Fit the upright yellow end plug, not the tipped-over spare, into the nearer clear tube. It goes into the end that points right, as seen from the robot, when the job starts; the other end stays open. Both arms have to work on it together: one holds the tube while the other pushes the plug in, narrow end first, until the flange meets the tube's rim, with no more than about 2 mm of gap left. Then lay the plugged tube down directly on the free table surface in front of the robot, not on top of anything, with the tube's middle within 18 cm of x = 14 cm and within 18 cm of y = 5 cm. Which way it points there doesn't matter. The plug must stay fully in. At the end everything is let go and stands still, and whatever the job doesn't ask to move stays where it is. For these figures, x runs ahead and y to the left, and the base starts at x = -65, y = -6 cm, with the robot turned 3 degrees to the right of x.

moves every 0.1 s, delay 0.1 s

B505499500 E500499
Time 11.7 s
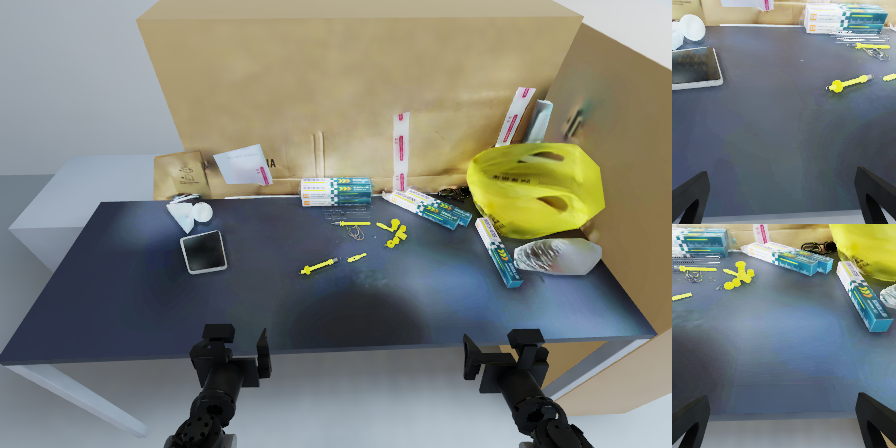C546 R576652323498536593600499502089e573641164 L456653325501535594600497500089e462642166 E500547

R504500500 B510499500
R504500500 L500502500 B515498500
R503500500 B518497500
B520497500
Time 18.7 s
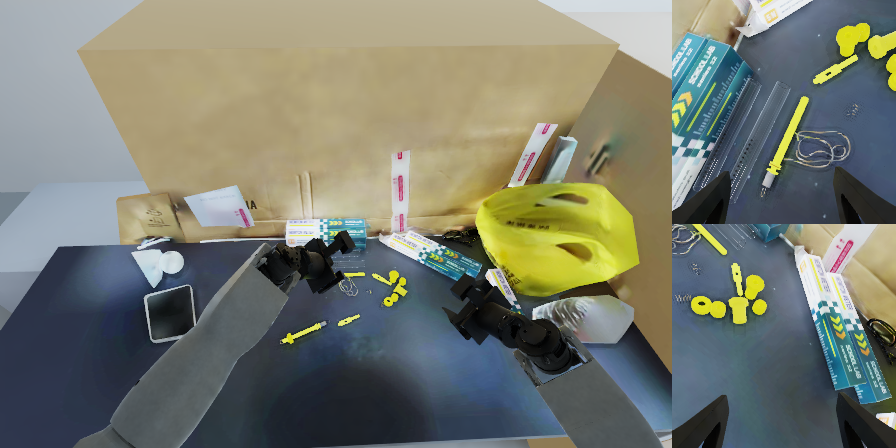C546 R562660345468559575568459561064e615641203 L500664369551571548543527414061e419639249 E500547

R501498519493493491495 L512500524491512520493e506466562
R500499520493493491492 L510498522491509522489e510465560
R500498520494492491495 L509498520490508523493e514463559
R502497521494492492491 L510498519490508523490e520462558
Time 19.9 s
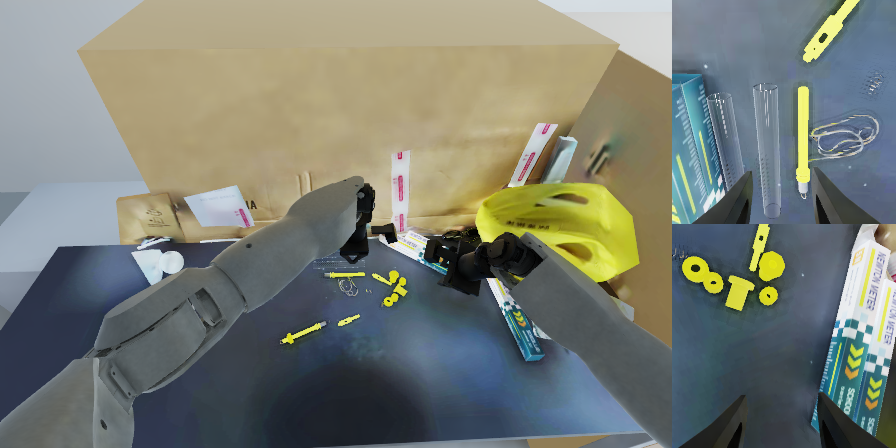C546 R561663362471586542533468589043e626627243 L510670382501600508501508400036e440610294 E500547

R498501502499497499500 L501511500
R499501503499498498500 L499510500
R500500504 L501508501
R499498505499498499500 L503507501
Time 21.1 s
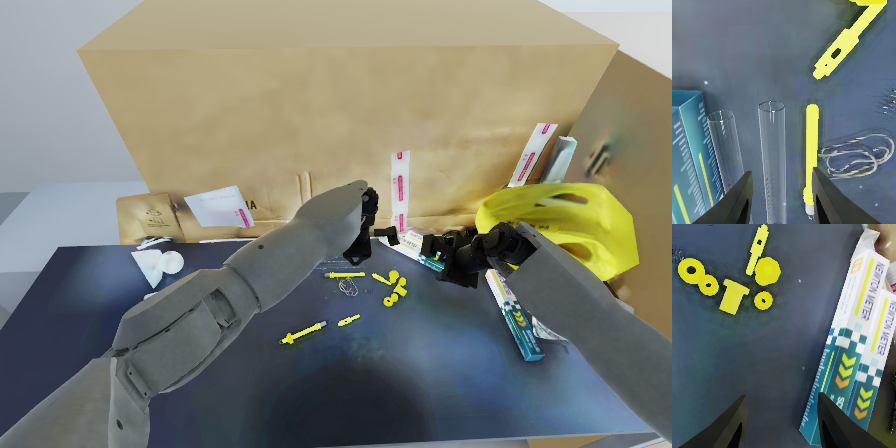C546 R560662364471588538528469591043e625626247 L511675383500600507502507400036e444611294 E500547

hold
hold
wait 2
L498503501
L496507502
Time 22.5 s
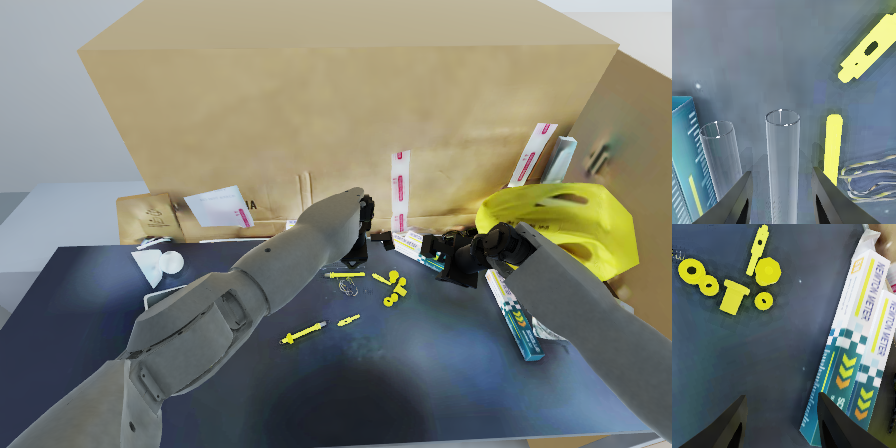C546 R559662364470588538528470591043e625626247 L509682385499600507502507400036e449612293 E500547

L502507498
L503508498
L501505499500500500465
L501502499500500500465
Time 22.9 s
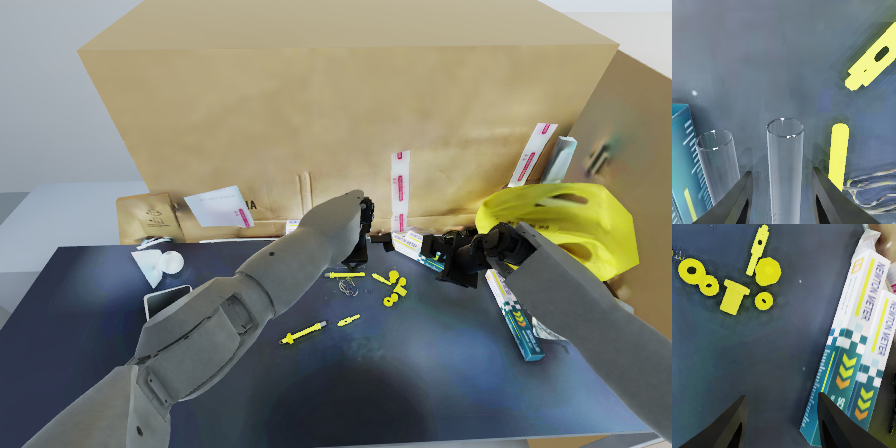C546 R559662364470588538528470591043e625626247 L509685386500600507502507400029e451614292 E500547

L500501499500500500479
L499500500500499500482
L499500500500499500482
L499500499500500500482
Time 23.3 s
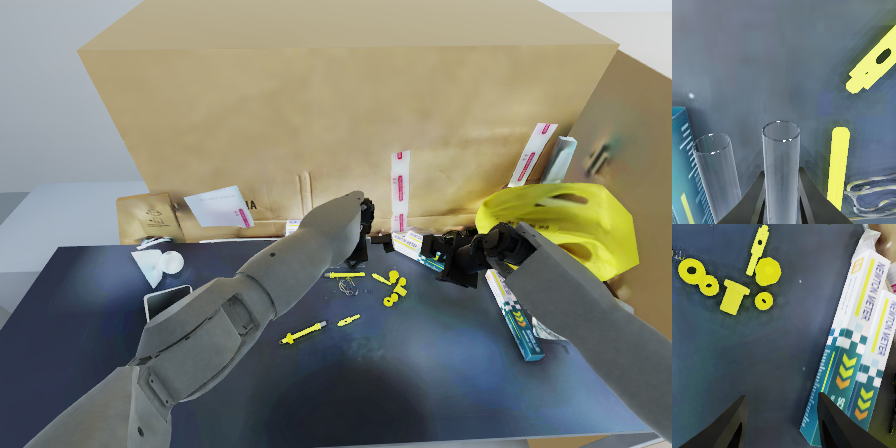C546 R559662364470588538528470591043e625626247 L509685385500600507502507400019e451614292 E500547

L499500499
hold
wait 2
L499494500
L500488499
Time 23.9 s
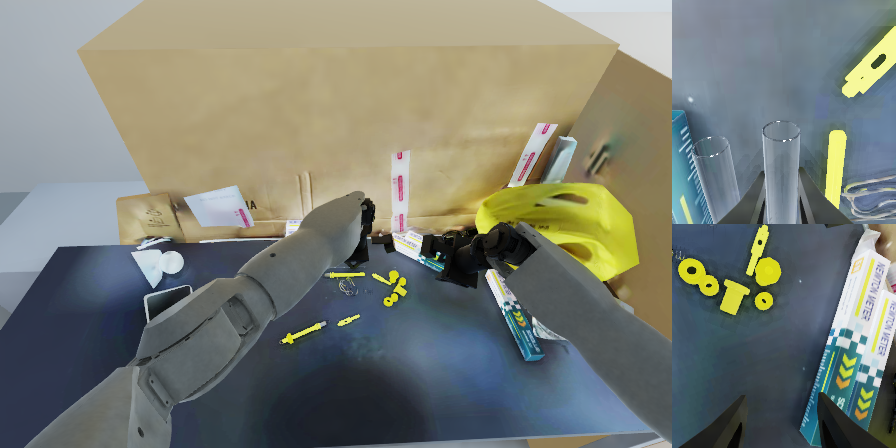C546 R559662364470588538528470591043e625626247 L510685385500600507502507400019e450614292 E500547

L498475497
L494466496
L493473500
L488479497507498498490
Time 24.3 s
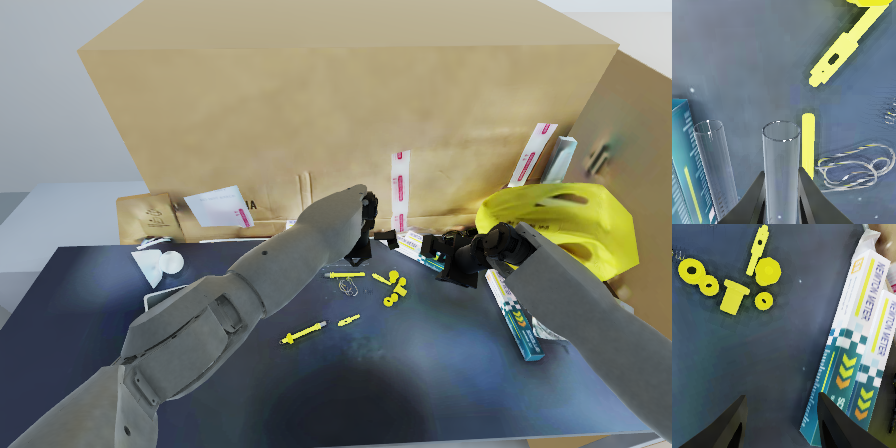C546 R559662364470588538528470591043e625626247 L511677382501600506502506400019e445613292 E500547

L484481489511497496490
R497500500498499498500 L477489478514496495490
R494500501497498496500 L469497476516495495490e456536452
R488498504495496494500e489496521 L469500472516495494490e462540443
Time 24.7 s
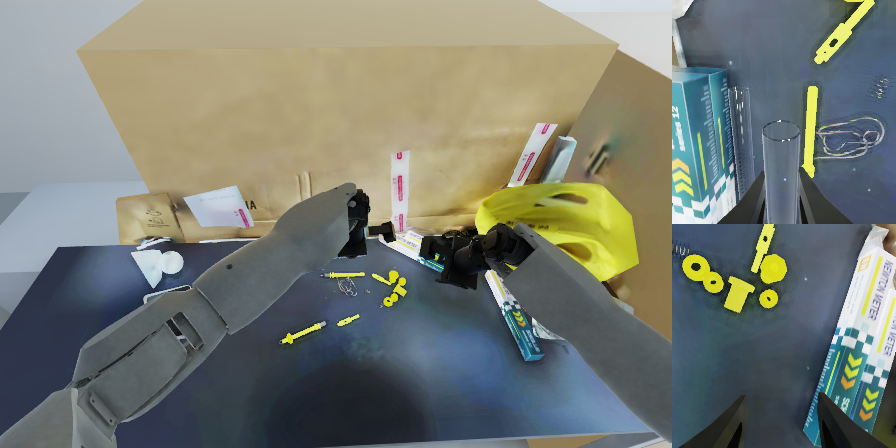C546 R559664363472589536525471592043e624625249 L506667379507597523507523403019e432617285 E500547

R485494508494495492500e485494529 L472499470517495492490e466541436
R480493510493495491500 L475495466519495490490e468542428
R477492511492494490500 L470493465522495489490e470542419
R479493512492493490500 L466491463524494488490e473542410
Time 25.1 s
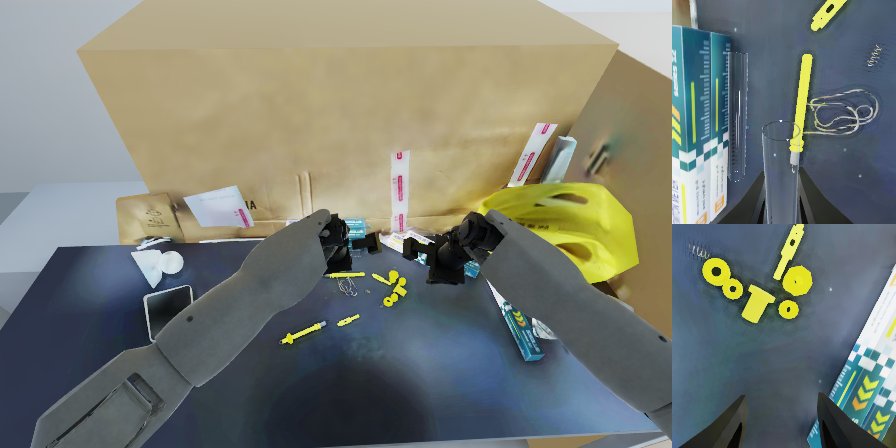C546 R553665363481595523515480597043e619622259 L499666373513591540515538409019e422629269 E500547

R480493514492493490500 L460490460526493487490e476542399
R482496515492493490500 L459488457528493486490e481541390
R481500515492493491500 L457486453530493485490e485539380
R484503513493495493500 L455484452531493484490e489535376
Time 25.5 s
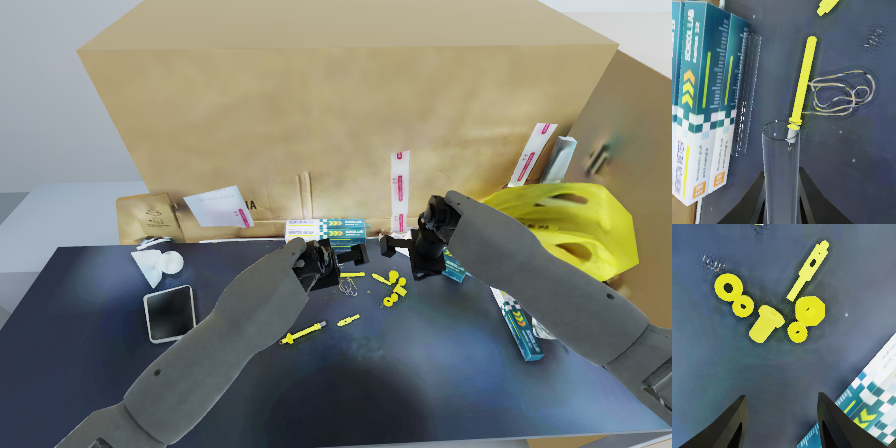C546 R546666366494600508502493600043e611617273 L493664367520581555523551417019e418637252 E500547

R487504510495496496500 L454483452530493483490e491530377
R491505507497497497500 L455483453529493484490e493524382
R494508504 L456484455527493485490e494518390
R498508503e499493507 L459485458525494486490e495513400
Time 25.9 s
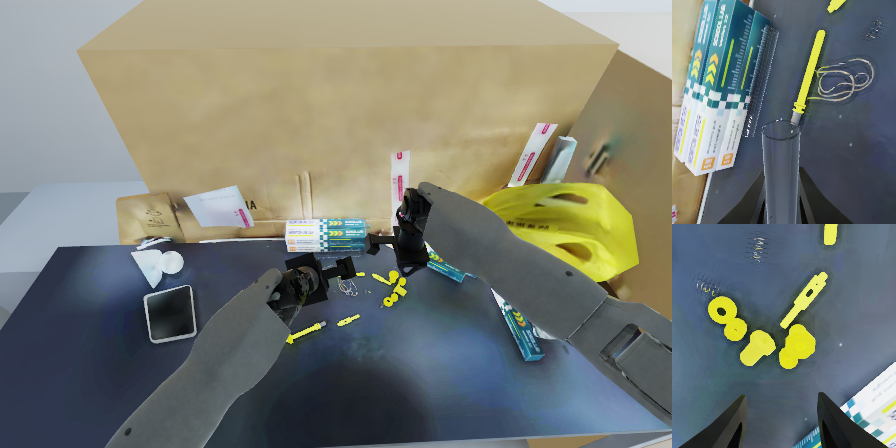C546 R540668370499600501496499600043e603614281 L488662361525569568531561427019e416643234 E500547

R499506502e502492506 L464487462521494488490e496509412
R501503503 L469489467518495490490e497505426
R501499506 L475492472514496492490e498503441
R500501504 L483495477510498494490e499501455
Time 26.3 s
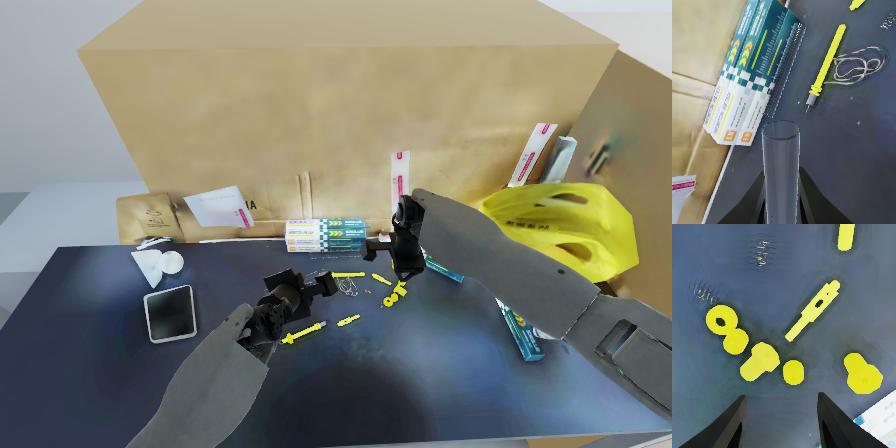C546 R539672369500600499495501600043e602613282 L479658355528553580540569440019e415646216 E500547

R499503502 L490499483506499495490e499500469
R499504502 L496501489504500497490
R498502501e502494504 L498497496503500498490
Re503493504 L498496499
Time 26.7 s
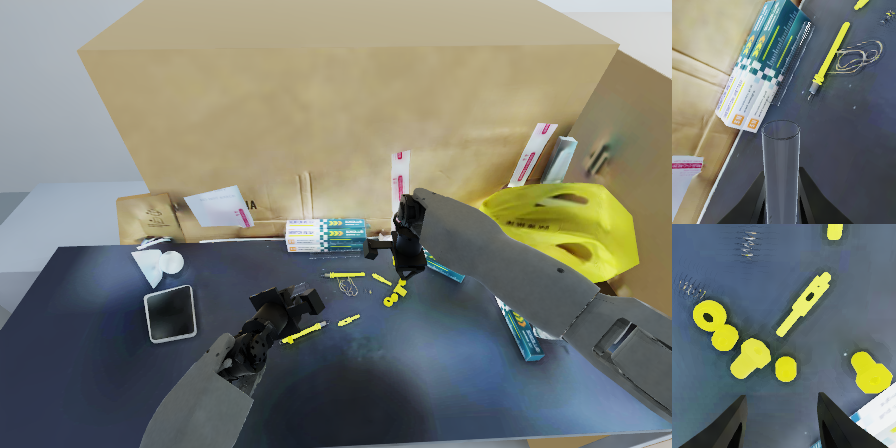C546 R540674370500600500496500600043e602613282 L475658348530545584546571446019e414646204 E500547

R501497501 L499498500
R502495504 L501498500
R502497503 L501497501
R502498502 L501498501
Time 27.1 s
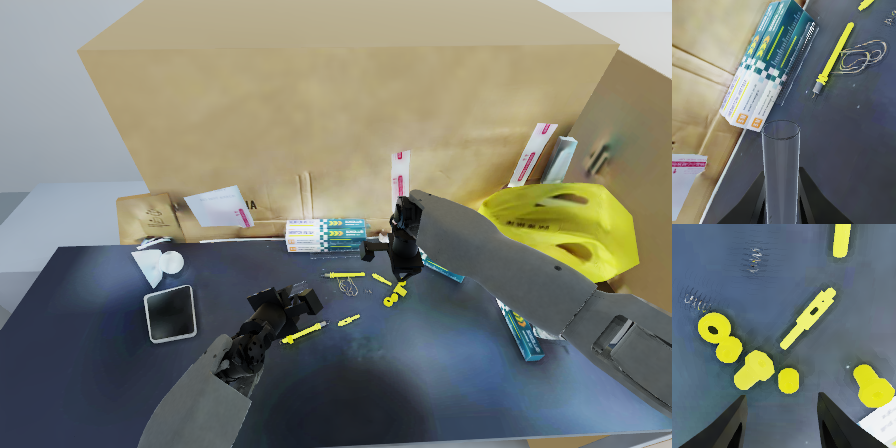C546 R538674370500600500495500600043e602612283 L475658348530544585546571447019e414646203 E500547

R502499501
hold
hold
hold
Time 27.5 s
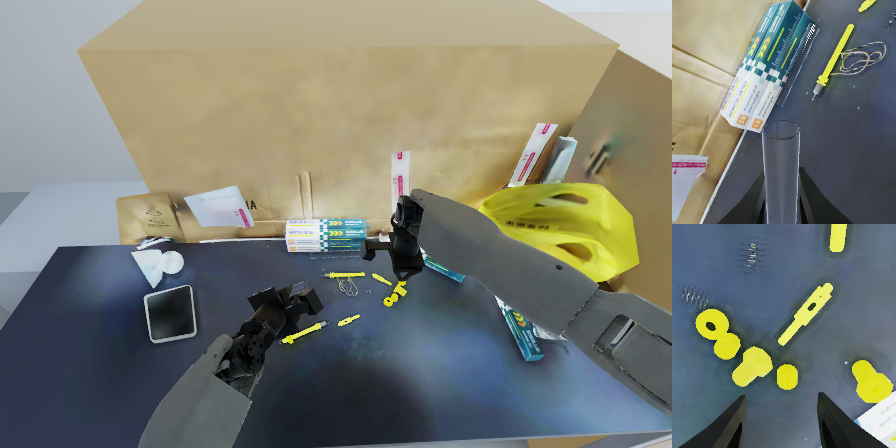C546 R539674370500600500496500600043e602611283 L475658348530543585546571447019e414646203 E500547

hold
R501500505
R501500510
R502501520
R501500527
R498500529
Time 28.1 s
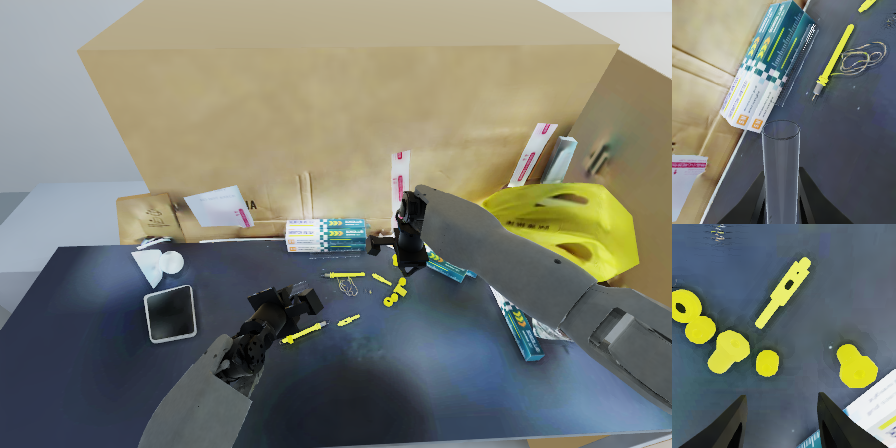C546 R543675376501600500497500600043e600610285 L475658348530543585546571447019e414646203 E500547

R497499526
R498500517
R497505510
R496509508e490495506
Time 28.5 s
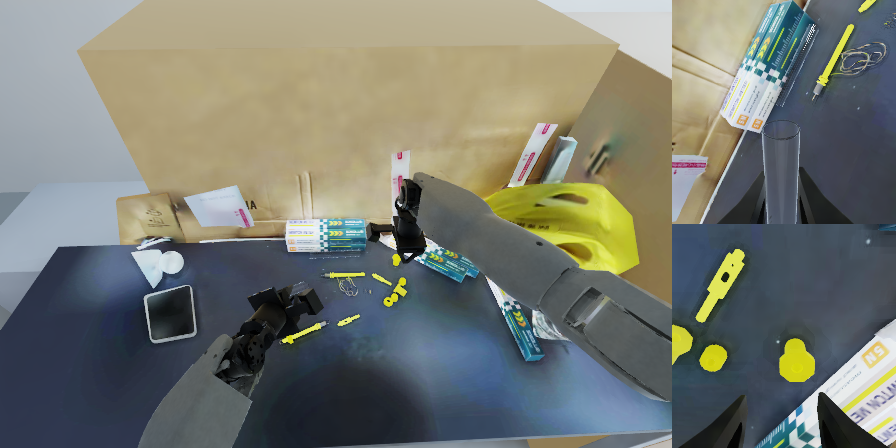C546 R543674385501600500497500600043e593608290 L475658348530543585546571447019e414646203 E500547

R496510504e492496505
R496507501
R496506502
R495507501
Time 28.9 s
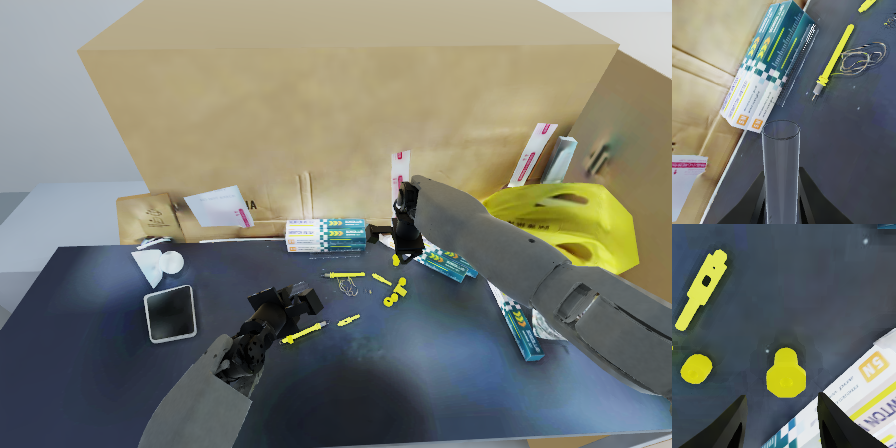C546 R543678387501600500497500600043e591607291 L475658348530543585546571447019e414646203 E500547

R496508499
R496506498
R496506498
R496508498
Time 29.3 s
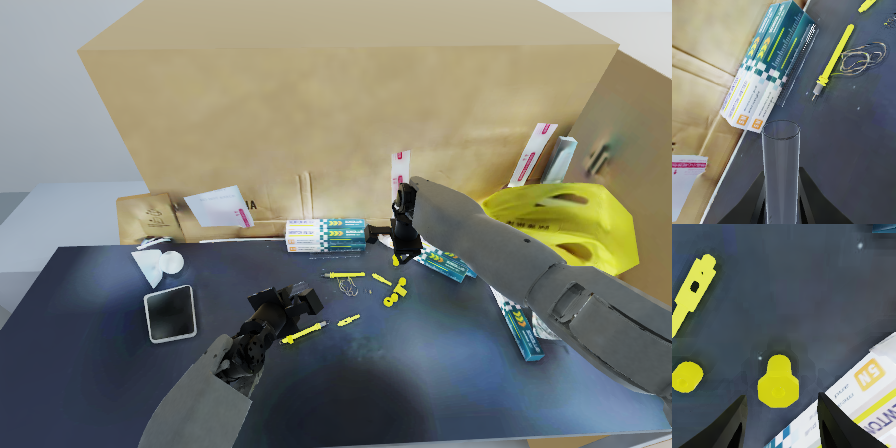C546 R543680388501600501497499600043e589607291 L475658348530543585546571447019e414646203 E500547

R496507498
R496505498
R497502498
R497501498
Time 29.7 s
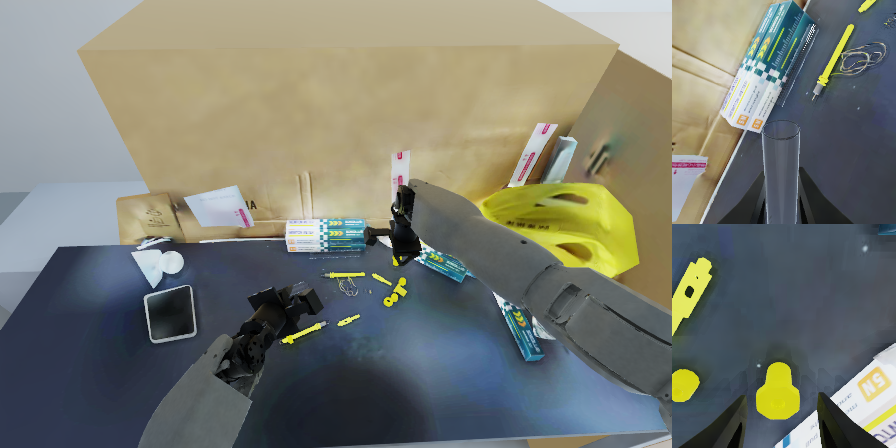C546 R542681388501600500497500600043e588608291 L475658348530543585546571447019e414646203 E500547

R497501498
R498502498
R498501499
R498501499
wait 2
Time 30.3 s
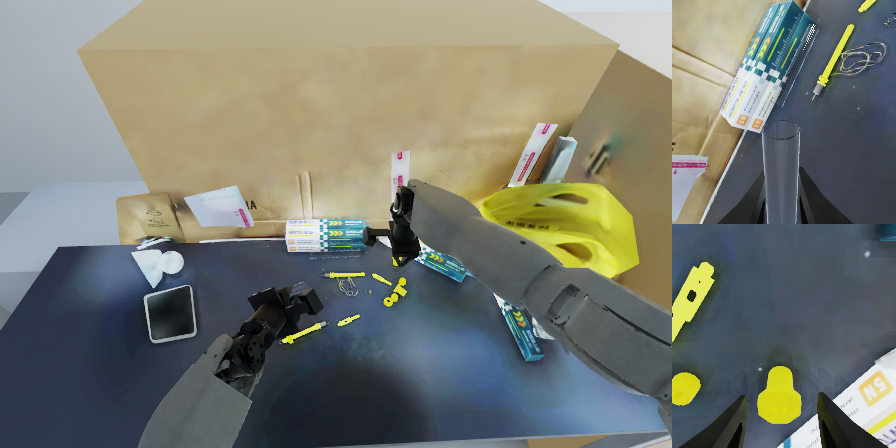C546 R542681387501600500497500600043e588608291 L475658348530543585546571447019e414646203 E500547

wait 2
R498499499500500500490
R495498499500500500490
R497498499500500500462
R498499500500500500468
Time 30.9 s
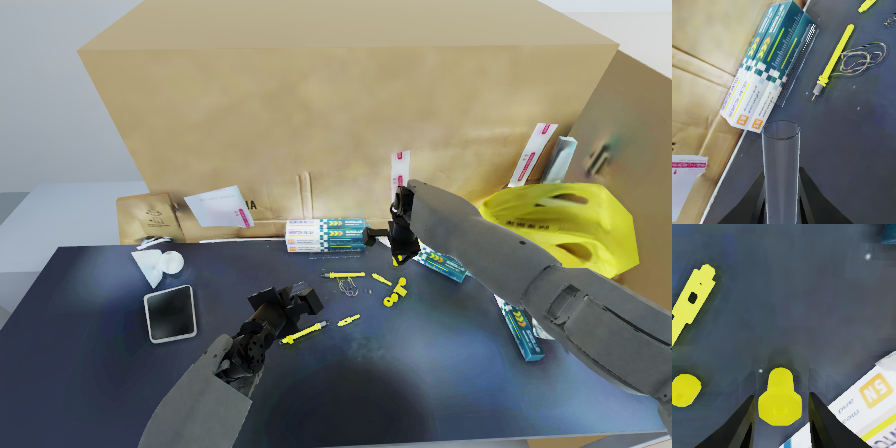C546 R541681387500600500496500600027e588608291 L475658348530543585546571447019e414646203 E500547

R499499501500500500480
R500499501500501500480
R499499501500501500480
R500494499 L501500501
